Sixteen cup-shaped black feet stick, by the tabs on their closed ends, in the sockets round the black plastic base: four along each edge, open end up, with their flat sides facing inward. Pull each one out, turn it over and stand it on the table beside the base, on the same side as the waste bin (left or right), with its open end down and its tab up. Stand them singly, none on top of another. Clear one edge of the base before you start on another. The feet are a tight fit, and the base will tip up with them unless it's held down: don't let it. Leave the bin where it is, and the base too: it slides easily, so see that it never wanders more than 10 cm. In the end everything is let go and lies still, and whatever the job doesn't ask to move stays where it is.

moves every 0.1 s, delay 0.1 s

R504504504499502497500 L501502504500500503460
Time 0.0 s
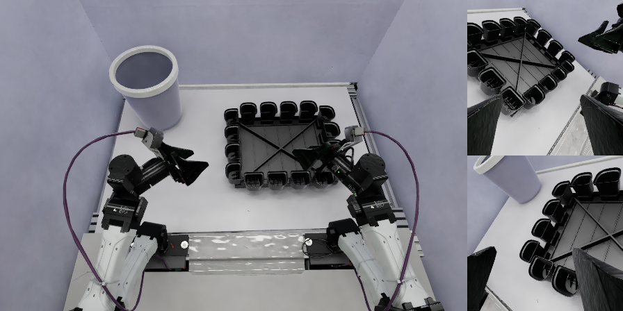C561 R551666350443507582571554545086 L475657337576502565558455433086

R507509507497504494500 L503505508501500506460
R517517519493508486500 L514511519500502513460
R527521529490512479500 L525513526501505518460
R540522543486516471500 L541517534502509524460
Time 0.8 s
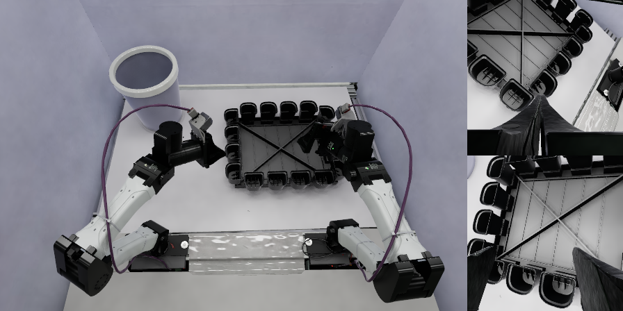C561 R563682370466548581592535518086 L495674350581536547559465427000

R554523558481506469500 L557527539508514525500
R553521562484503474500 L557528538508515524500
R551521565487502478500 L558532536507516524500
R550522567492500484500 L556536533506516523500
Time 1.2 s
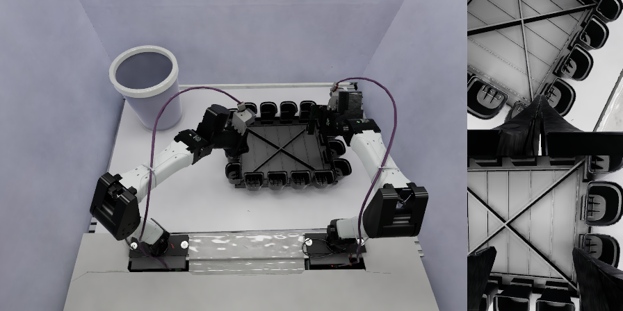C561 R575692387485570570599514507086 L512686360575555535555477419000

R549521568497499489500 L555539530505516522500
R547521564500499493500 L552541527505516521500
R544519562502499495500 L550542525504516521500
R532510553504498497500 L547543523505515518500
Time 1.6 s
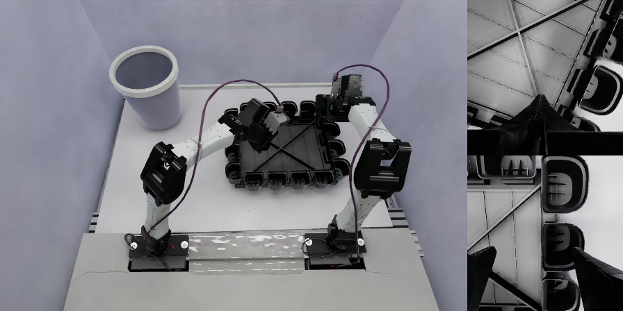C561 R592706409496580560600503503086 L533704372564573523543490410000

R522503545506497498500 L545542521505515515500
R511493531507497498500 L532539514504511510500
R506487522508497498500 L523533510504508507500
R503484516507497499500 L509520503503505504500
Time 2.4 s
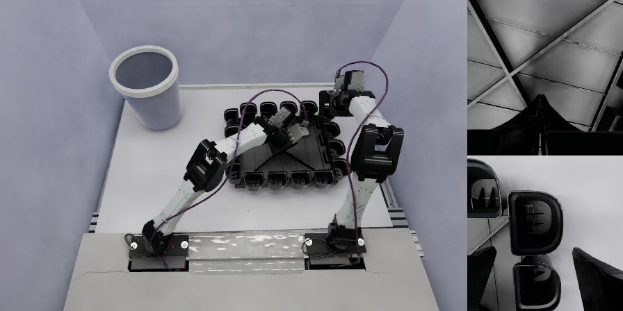C561 R598712420497580559600502503086 L548727379553584515531498405000

R503487510505499499500 L506490503503502498500
R502492507504499499500 L506490503503502498500
R501496504 L506490503503502498500
L505491502503502498500
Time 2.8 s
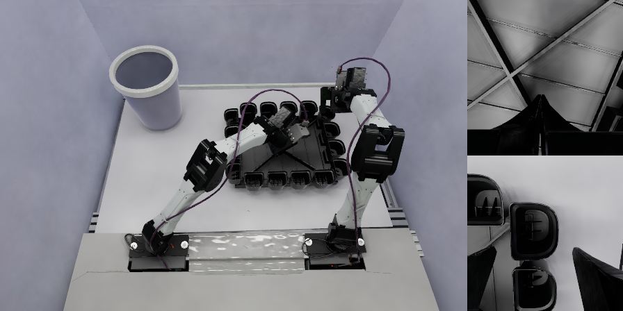C561 R599709423497578563600501504086 L548727379553583515530498405000

L503494501
L502498499
L501498499
L501498500
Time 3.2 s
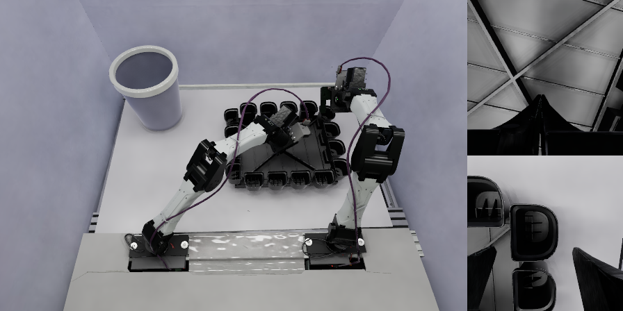C561 R599709423497577563600500505086 L549725380554582516529500404000

hold
L500498501
L500498501
hold
L500498501
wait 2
R500506501 L501512499
R500511502 L502526498500499500500
R499518503 L502532497
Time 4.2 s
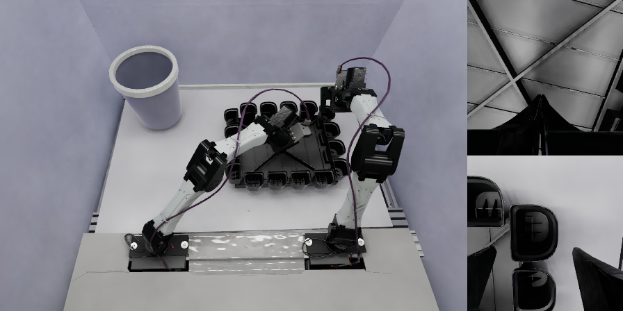C561 R599709423497577564600500505086 L550726380555582516529500404000

R499526503 L502530497
R498532501 L501523498499499501500
R498536499496500501500 L498525496498499503500
R497534499497500501500 L492530493496499506500
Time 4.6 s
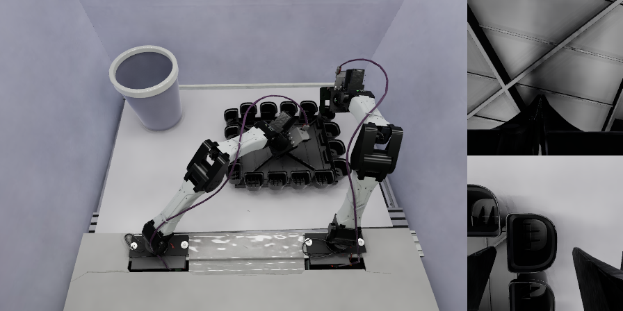C561 R599712426497576565600500505086 L550731380555582517528501404000

R497530499 L488537490494499508500
R496526498 L469566475487498518500
R496522498 L451591461481498526500
R496518497 L432606447475498535500
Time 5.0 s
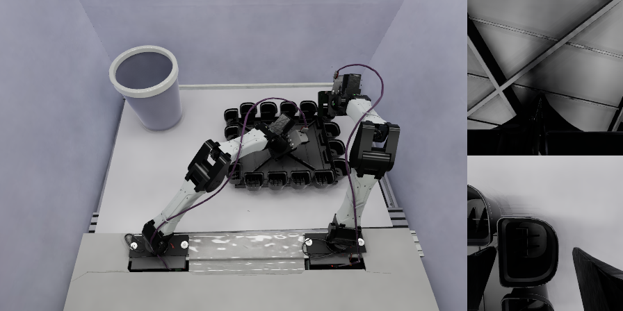C561 R600718427497576565600500505086 L549735379553583516529500404000

R500500500500500500500 L500500500500500500500
R500500500 L500500500
L499501499
L498502499
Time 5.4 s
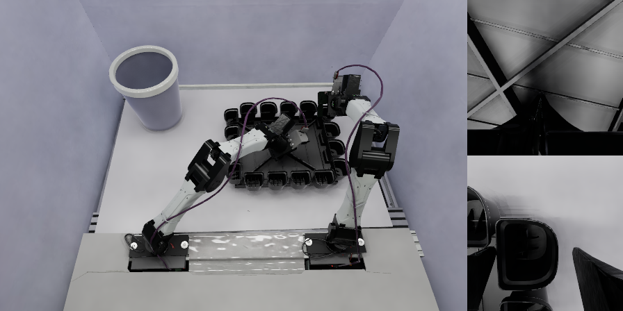C561 R600719427497576565600500505086 L550735380554583517529501404000

L497502498
L497502498
L497502498
L498499499
L499496499
L500493500500500500500
L501490501501500499500
L502488501
L502487502501500498500
L502480501
L502472501
L501465501
L501457501
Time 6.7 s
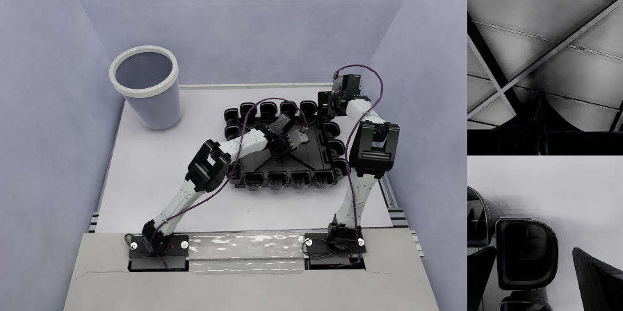C561 R600719427497576565600500505086 L550735380554583517529501404000

L502460502
L502465501
L501472501
L501477501
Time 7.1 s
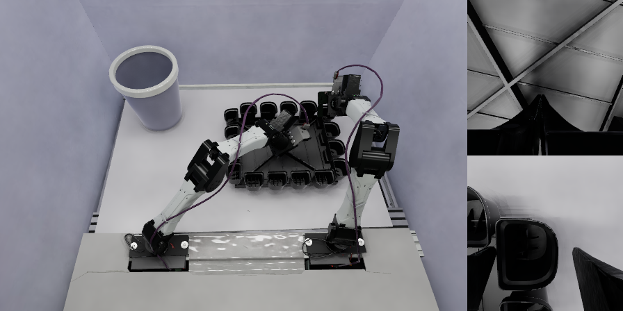C561 R600719427497576565600500505086 L550730380554583517529501404000

L501478501
L502477502
L502479502502500497500
L502484501
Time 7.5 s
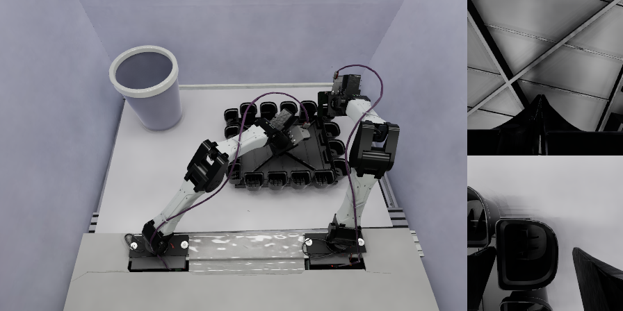C561 R600719427497576565600500505086 L550728380554582517529501404000

L501490500
hold
L500505500
L500507499
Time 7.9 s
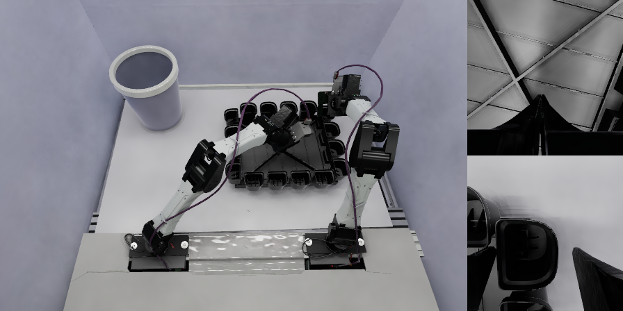C561 R600719427497576565600500505086 L550723380556581519529502404000

L500506499
L500506499
L500506500
L500506499
L500506499
L500506499
L500506500
L500506499
L500506499
L500506499
L500505500
L500505500
L500505499
L500505499
L500505500
L500505500
L500504500
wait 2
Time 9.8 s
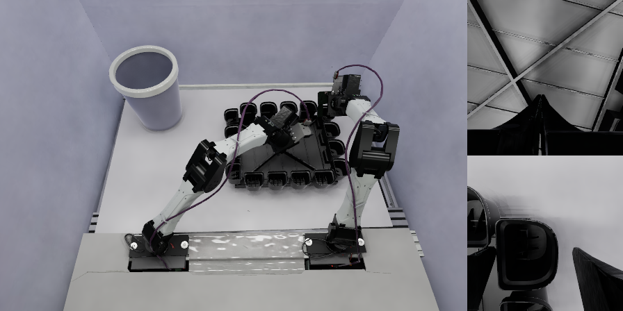C561 R600719427497576565600500505086 L550724380555581518529501404000

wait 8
R499502499 L500511499499500501500
R498505498 L501523498498499501500
R498507497499500500500 L500529498
R497509496 L499534497498499502500
R497511496 L497532496497499503500
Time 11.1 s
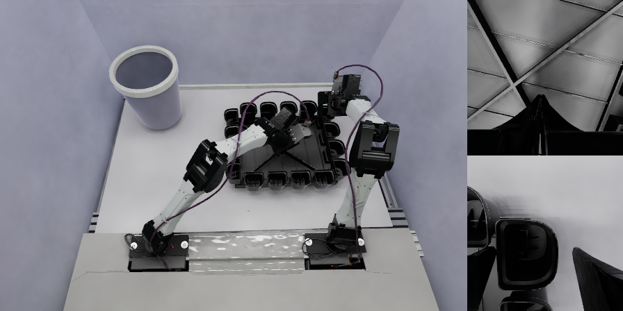C561 R600719427497576565600500505086 L551728380556581518529502404000

R497512495498500500500 L497527496497499503500
R498513494 L496522495497499503500
R498514494 L493522493497499504500
R498514494 L491523492496499505500
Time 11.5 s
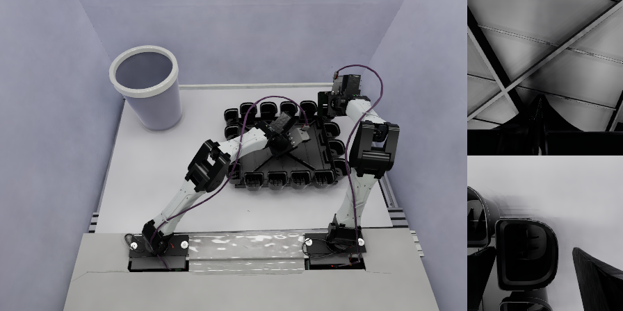C561 R600719427497576565600500505086 L551733380555582517529501404000

R498513495 L489525491495499506500
R498511496 L489526490495499507500
R498510496 L486529488494499508500
R498509496 L483534486493499510500
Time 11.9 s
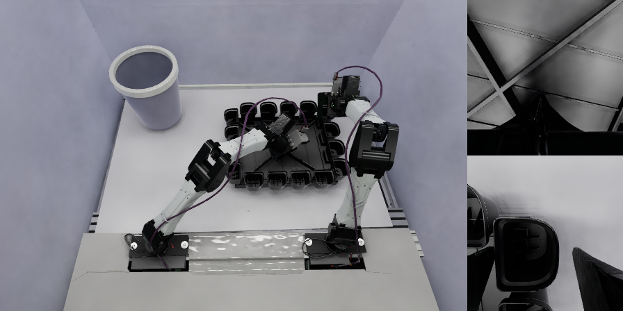C561 R600720426497576564600500505086 L550735379553583516529500404000

R498509496 L479540483492499512500
R498508496 L458571467484499522500
R498504498 L436601451477498533500
L415621435471498542500
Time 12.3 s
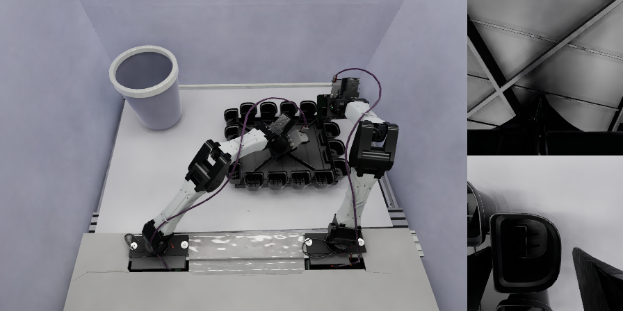C561 R599723425497577563600500505086 L550735379553583516529500404000

L395640420465498551500
R500498501 L397637421466498550500
L399630422467499548500
L399630422467499548500
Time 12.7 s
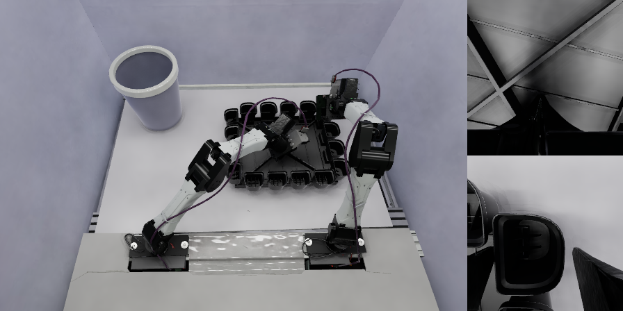C561 R599723425496577564600500506086 L550735379553583516529500404000

L399630422467499548500
L399630422467499548500
L399630422467499548500
L399630422467499548500
L399630422467499548500
L399630422467499548500
R501499499499501501460 L399630422467499548500
R502499499498501501460 L399630422467499548500
R502498499499501501460 L399630422467499548500
R501498499499501501460 L399630422467499548500
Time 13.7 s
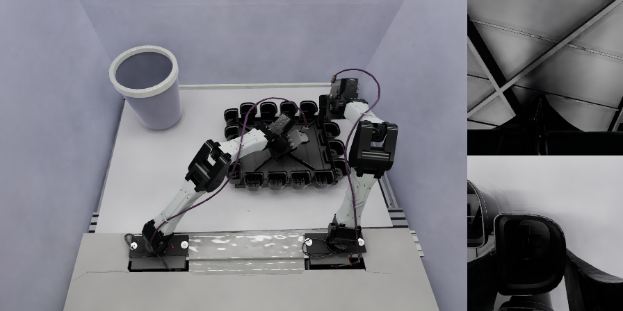C561 R599723425496577564600501505060 L550735379553583516529500404000

R500498499499501501460 L399630422467499548500
R500498500499501501460 L399630422467499548500
R501485507503500501490 L399630422467499548500
R501472515508500500490 L399630422467499548500
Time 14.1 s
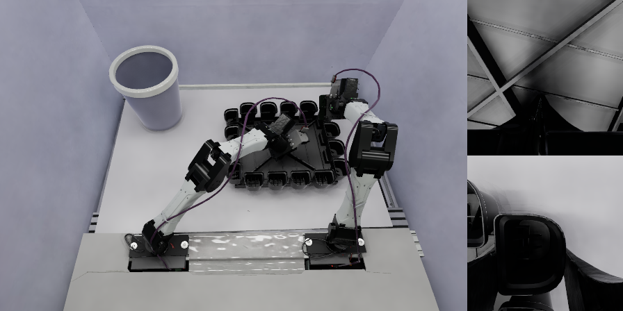C561 R599723425496577564600501505060 L550735379553583516529500404000

R500447526517499500490 L399630422467499548500
R500422538526499499490 L399630422467499548500
R500405542531499499490 L399630422467499548500
R499388546535498498490 L399630422467499548500
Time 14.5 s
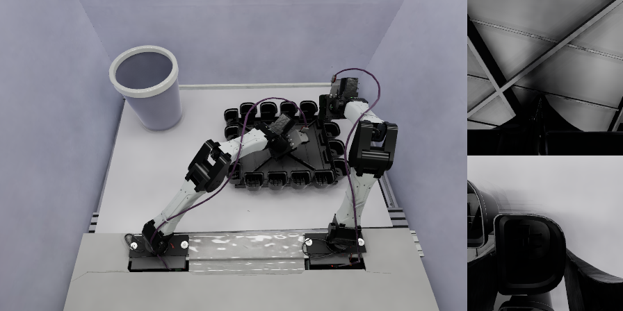C561 R599723425496578563600501505060 L550735379553583516529500404000

R499379545536498498490 L399630422467499548500
R499371544537498498490 L399630422467499548500
R499375544537498498490 L399630422467499548500
R499378544537498498490 L399630422467499548500
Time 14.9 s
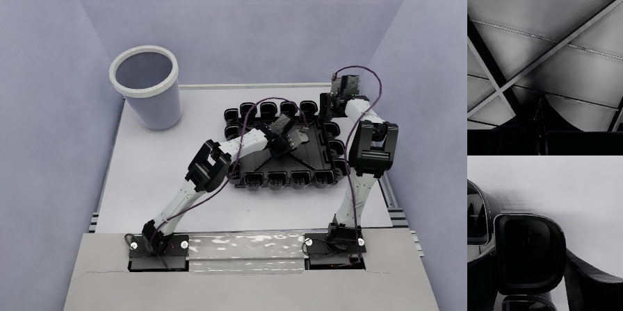C561 R599719426496577563600501505060 L550735379553583516529500404000

R499392537534498498490 L399630422467499548500
R498432518522498498490 L399630422467499548500
R498469508511498499490 L399630422467499548500
R498484505506498500490 L399630422467499548500
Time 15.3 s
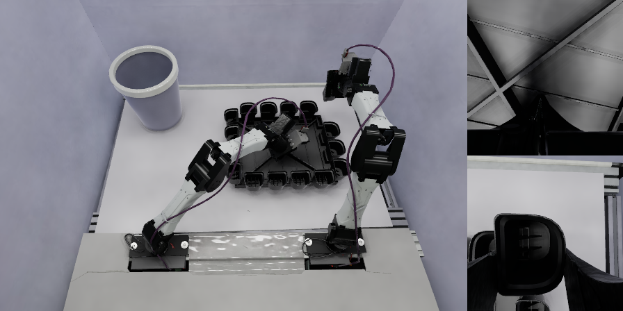C561 R599693436497558582600498505060 L550735379553583516529500404000

R498485504506498500490 L399630422467499548500
R499486503505498500490 L399630422467499548500
R500488502504499499490 L399630422467499548500
R500491500 L399630422467499548500
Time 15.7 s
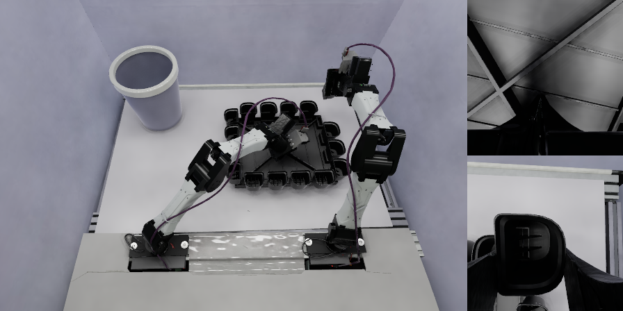C561 R598692438496555583600499506060 L550735379553583516529500404000

R501493499 L399630422467499548500
R501495498 L399630422467499548500
R501499498 L399630422467499548500
R501503499 L399630422467499548500
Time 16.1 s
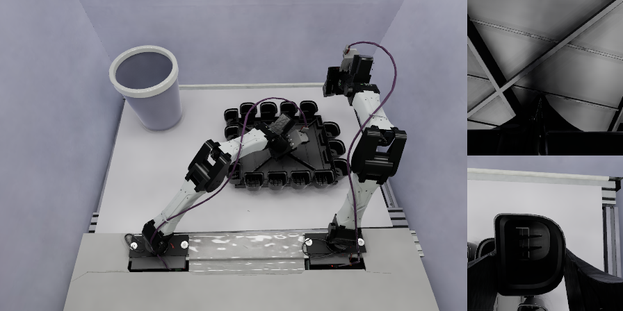C561 R598689438495553585600498506060 L550735379553583516529500404000

R501505499 L399630422467499548500
R501505499 L399630422467499548500
R501505499 L399630422467499548500
R501505499 L399630422467499548500
R501505499 L399630422467499548500
R501505499 L399630422467499548500
R501504499 L399630422467499548500
R500503500 L399630422467499548500
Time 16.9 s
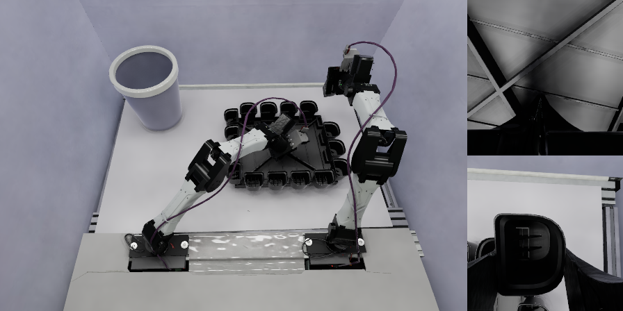C561 R598689438495553585600498506060 L550735379553583516529500404000

R500503500 L399630422467499548500
R500503500 L399630422467499548500
R500503500 L399630422467499548500
R498502498498499503490 L420610437473499539500
R496501496496499505490 L440590453479499530500
R486500492492497515490 L458566466484499522500
R477498489488496526490 L475546479490499514500
R464495486483496538490 L487518489495499507500
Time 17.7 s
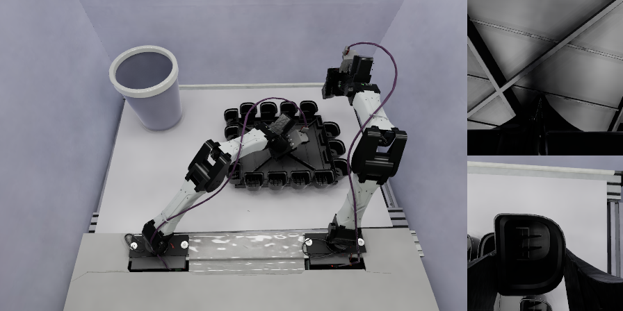C561 R596689436492556582600503508060 L550735379553583516529500404000

R453499483477497546490 L500487499500500499500
R440510476469497550490 L499471501500497495500
R430516470463498551490 L498454503500494491500
R422515464459498549490 L488433507500487481500
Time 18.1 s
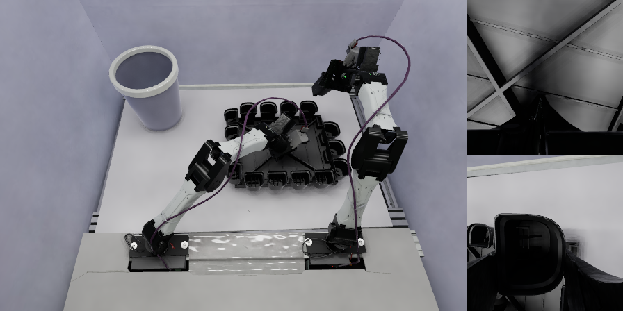C561 R586684433469560574592538507060 L550735379554583516529499404000

R417510462457499546490 L479412511500481472500
R408504460457499543490 L464402517501474464540
R405500459456499540490 L459398525502470459540
R406499457454500536490 L454407522501469456540
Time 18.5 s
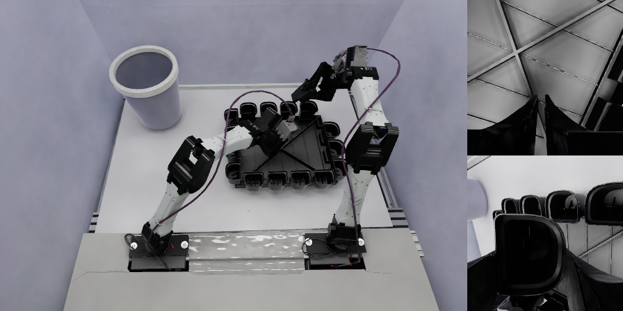C561 R566686425445565552571569489060 L540719379564573524545489411023

R410496458453501533490 L452417517500469456540
R411496458453502529490 L449427510499470455540
R412495457452502526490 L446429507499470454529
R412494457452502522490 L442430504500469452508
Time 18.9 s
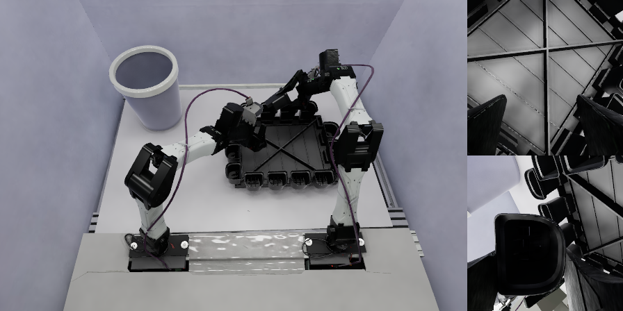C561 R539685413427563528552576461060 L521702382574548547565468431080

R412495457451501520490 L440430503501469451500
R414497458451501517490 L437434500502468450500
R415496458452501514490 L434439499502467450500
R420494460457501511490 L433447499502466450500
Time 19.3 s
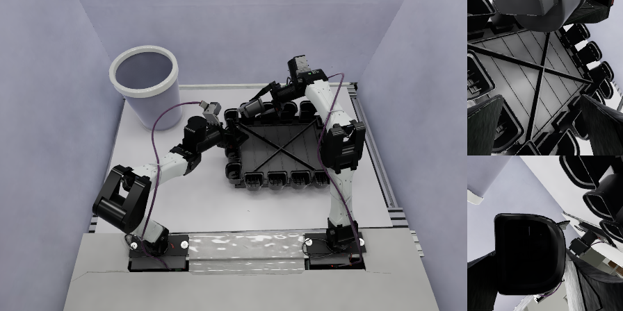C561 R516683402419558507542567438060 L504691380572524566565442450085

R425494462461500509490 L432453498503466450500
R441497470470500507490 L444463502503470456500
R456502477476499504490 L453472504503474462500
R474506487482500502490 L470477508503481472500
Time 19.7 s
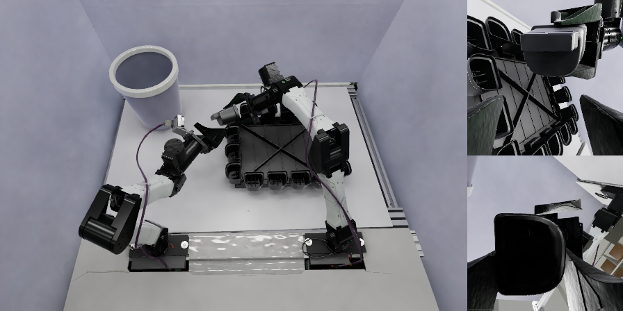C561 R493680390415552489539548421060 L486684377552500585548417471085

R486507493486500502490 L480484510503486481500
R493507498489500502490 L488490511502490489500
R495507498491500502490 L493495510501493493500
R496508496491499501490 L496493512501495496500
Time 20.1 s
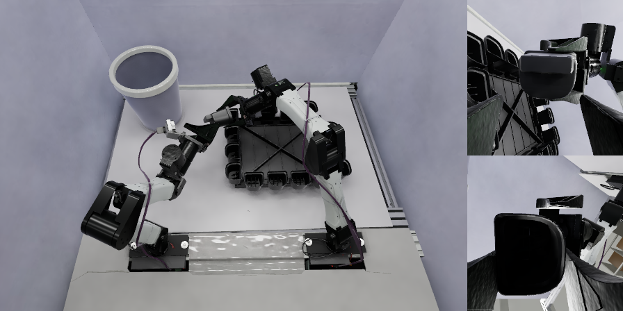C561 R487680386414550486538542418060 L481680380539490591534409476085

R497508496491499501490 L498490516502495497500
R497507496491499501490 L501487520503496497500
R498507496492499501490 L502485522503496497500
R498507497494499500490 L501487520503496497500
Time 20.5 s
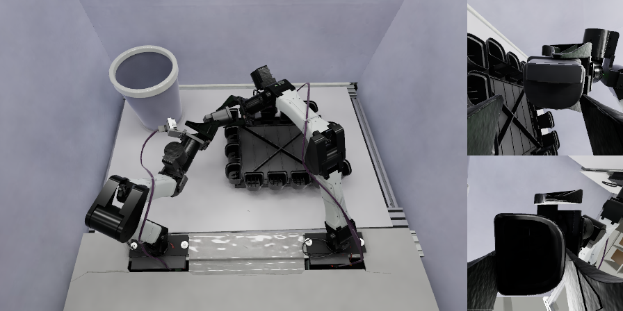C561 R486680386414549484538540416060 L482681383538491592533408477085

R500505498496499500490 L500487516503496498500
R500502498 L498488512503496498500
L497488508503496498500
R500498498 L496490506503496498500
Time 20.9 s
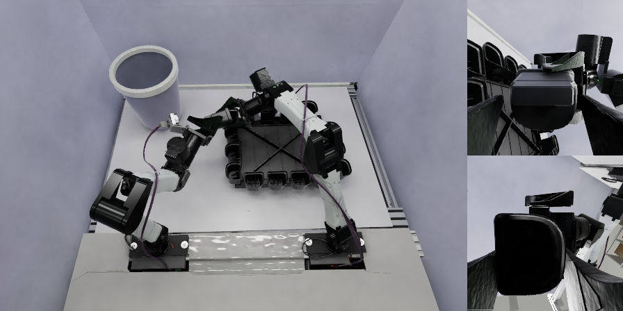C561 R486682386414547482538536415060 L483680386538490592532408477085

R501498499 L496491506503496498500
L495491506503496498500
R501498500 L495490506503496498500
R500498500 L496490504503497498500
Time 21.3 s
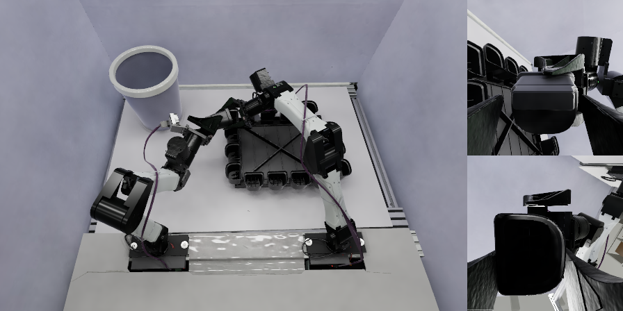C561 R486682386414548481538535414060 L483680387537490592532408477085

R500498500 L498491503502498498500
R500498501 L498495501
R500498501
R500498501
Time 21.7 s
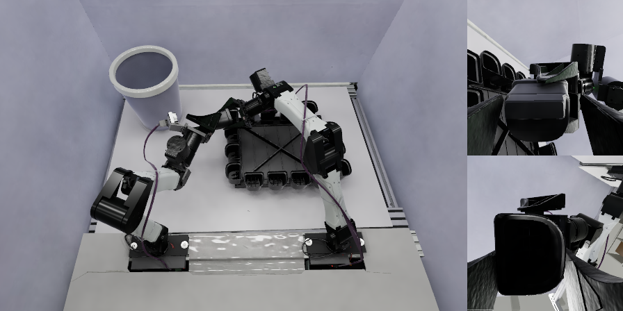C561 R486682386414548481538535414060 L482678388534487593532408476085

R499498500
R500498500
R500498501
R500498501
R500498501
R500498500
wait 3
L501500500500500501460
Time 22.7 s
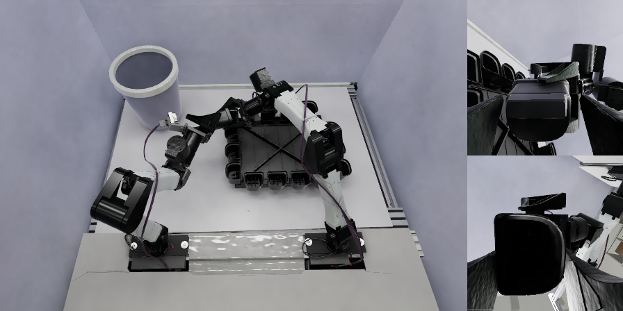C561 R486682386414548481538535414060 L482678388534487593531408476085

L500500501500500501460
L500500501500500501460
L499500500500500500460
L500500500500500500460
